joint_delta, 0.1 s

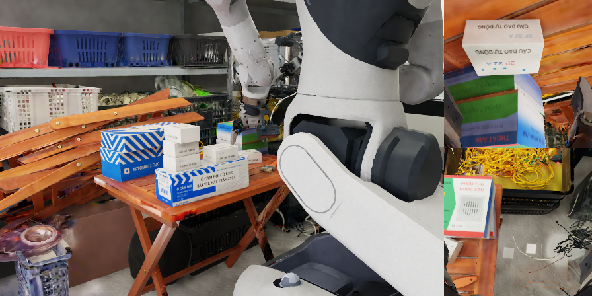R joints -99 -79 95 -126 -78 -4 65, 461 -256 268, 81 9 -57, 11 -99 1, 126. L joints 11 -103 48 -63 119 -33 11, 413 -49 68, 26 -8 -96, 29 96 0, 106. Camera -499 786 334, 76 -61 -22, -62 -78 0

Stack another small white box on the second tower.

L510490503521504507505501
